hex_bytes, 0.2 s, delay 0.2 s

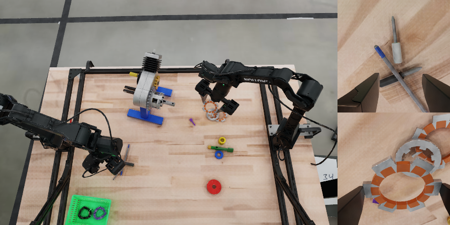R 158 982 431, -20 97 -14, 77 6 -63, 70. L -247 982 190, 23 95 -22, -70 32 64, 39. Camera 1053, -2 92 38, 100 3 0

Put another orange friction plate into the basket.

7046CB7A3B377CC531461800800800800800800851
